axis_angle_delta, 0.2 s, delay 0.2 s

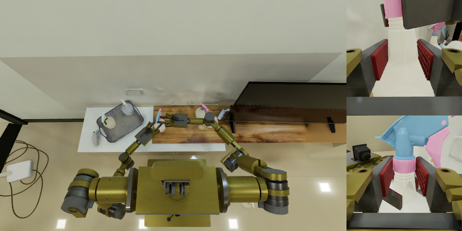R 463 122 226, 8 99 -8, 100 -9 -3, 30. L 460 127 187, 74 -67 -7, -67 -74 -1, 36. Camera -9 2 1410, 39 2 -92, 0 -100 -2

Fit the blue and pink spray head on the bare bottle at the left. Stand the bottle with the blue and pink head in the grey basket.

right position: 0.0 -0.1 -0.4; rotation: -0.87 0.42 -0.27 0.2; gripper: 0.0
left position: -0.2 -0.4 0.2; rotation: 0.12 -0.60 -0.79 0.8; gripper: 0.0
